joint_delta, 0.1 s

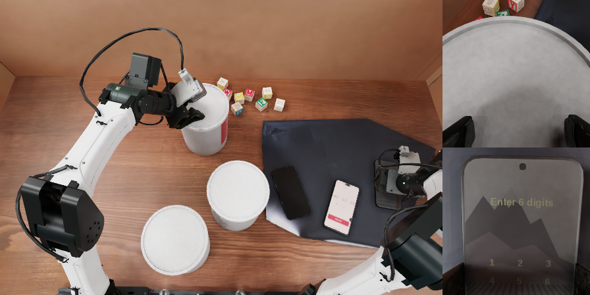R joints -45 121 82 -37 -12 -35, 339 -541 31, 32 -3 -95, -14 -99 -2, 71. L joints -15 119 106 -44 34 40, 481 40 205, 32 -65 -69, -90 -44 0, 56. Camera 75 -44 856, 41 2 -91, 3 -100 -1

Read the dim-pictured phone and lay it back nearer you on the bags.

R509528528478514479490 L496506495493488504499
